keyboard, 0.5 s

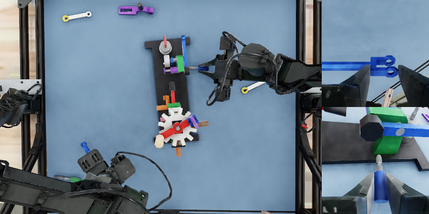R 113 658 109, -82 56 13, 4 -17 98, 13. L -189 620 -238, -25 94 -25, 57 -7 -82, 35. Camera 697, -3 100 -2, 100 3 0

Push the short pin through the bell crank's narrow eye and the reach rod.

R> a18 r2 s77 k5 q5 j3 x13 L> x35
